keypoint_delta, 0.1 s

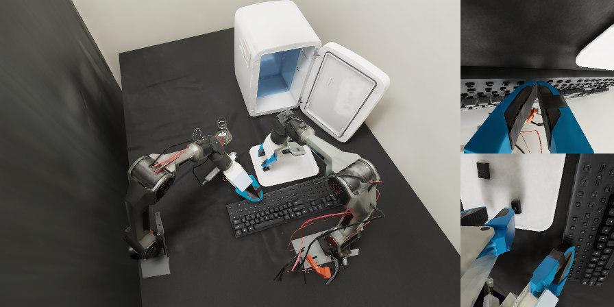R 122 910 470, -4 100 6, 30 7 -95, 30. L 95 924 310, 57 73 -38, 72 -22 65, 0. Camera 955, -1 88 48, 100 2 0

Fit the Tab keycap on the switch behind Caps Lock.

R502502484500501498507499490 L500518499493506500492505500
